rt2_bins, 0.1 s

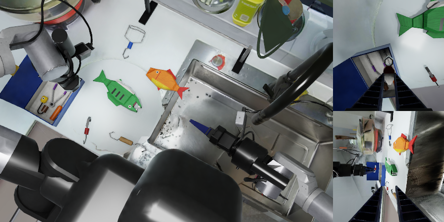R 281 12 303, 20 94 -28, 9 -30 -95, 28. L 209 433 292, 2 9 -100, -30 -95 -10, 21. Camera 116 23 1203, 17 9 -98, 47 -88 0

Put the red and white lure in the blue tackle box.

0 128 128 128 128 128 128 185 125 139 122 123 126 141 255
